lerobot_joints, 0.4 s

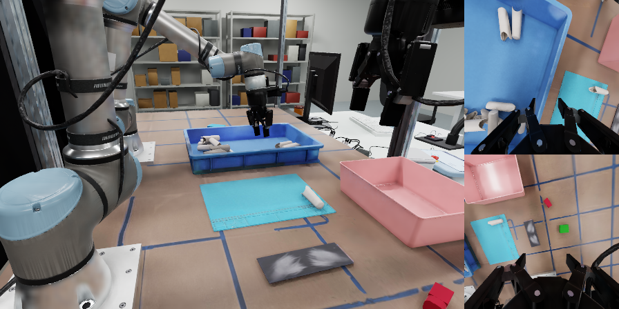R joints 65 -89 86 -83 -91 -13, 496 -461 350, -7 1 -100, -21 -98 0, 87. L joints -96 -103 -110 -49 82 -26, 541 142 135, 12 -17 -98, 31 -93 20, 52. Camera 213 -791 448, 20 90 -37, 98 -22 1
{"right_j1.pos": 65.1, "right_j2.pos": -89.0, "right_j3.pos": 85.7, "right_j4.pos": -83.4, "right_j5.pos": -90.7, "right_j6.pos": -13.0, "right_grip.pos": 100, "left_j1.pos": -96.1, "left_j2.pos": -102.5, "left_j3.pos": -109.5, "left_j4.pos": -49.3, "left_j5.pos": 81.5, "left_j6.pos": -25.6, "left_grip.pos": 60}

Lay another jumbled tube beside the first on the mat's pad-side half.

{"right_j1.pos": 65.1, "right_j2.pos": -89.0, "right_j3.pos": 85.7, "right_j4.pos": -83.4, "right_j5.pos": -90.7, "right_j6.pos": -13.0, "right_grip.pos": 100, "left_j1.pos": -87.6, "left_j2.pos": -92.9, "left_j3.pos": -120.8, "left_j4.pos": -51.7, "left_j5.pos": 85.6, "left_j6.pos": -58.5, "left_grip.pos": 59}
